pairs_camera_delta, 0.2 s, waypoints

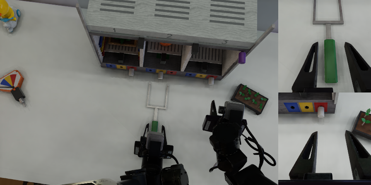R 237 37 790, 11 -71 70, 99 12 -3, 41. L 48 110 821, 12 -74 66, 99 12 -4, 41. Camera 855, 0 -26 -97

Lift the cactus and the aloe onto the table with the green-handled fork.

R: position x=+0 y=+0 z=+0 rotation rx=-0.1 ry=+0.1 rz=+0.1 grip=+1 | L: position x=-2 y=-4 z=+21 rotation rx=-0.5 ry=-1.4 rz=-0.2 grip=-4
